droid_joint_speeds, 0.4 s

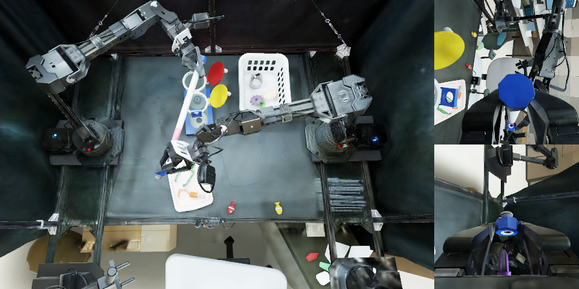R joints 9 18 -10 48 26 -131, -174 145 287, -47 78 -42, -1 47 88, 33. L joints 41 10 -7 -71 87 7, 103 33 353, -72 -62 -32, -31 -14 94, 14. Camera -320 -10 1021, 29 0 -96, -1 -100 0

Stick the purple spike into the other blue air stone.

[-0.04, -0.05, 0.10, 0.10, 0.05, -0.13, 1.00, 0.00, 0.00, 0.01, 0.00, 0.00, 0.00, 1.00]
